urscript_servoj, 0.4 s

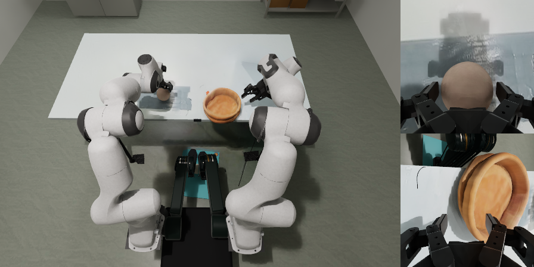R joints -10 28 -5 -97 38 110 102, 638 -294 101, 0 56 -83, 0 83 56, 58. L joints 11 32 -14 -100 5 145 -43, 723 216 64, 24 -8 -97, -12 -99 6, 85. Camera -146 -34 1088, 48 1 -87, 1 -100 -1
servoj([-0.1745, 0.4861, -0.0880, -1.6956, 0.6569, 1.9275, 1.7813]) # right
rq_move(82) # right
servoj([0.1991, 0.5593, -0.2519, -1.7489, 0.0894, 2.5325, -0.7433]) # left
rq_move(1) # left

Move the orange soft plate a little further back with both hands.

rq_move(81) # right
servoj([0.1987, 0.4256, -0.2960, -1.7927, -0.0061, 2.4155, -0.7570]) # left
rq_move(0) # left
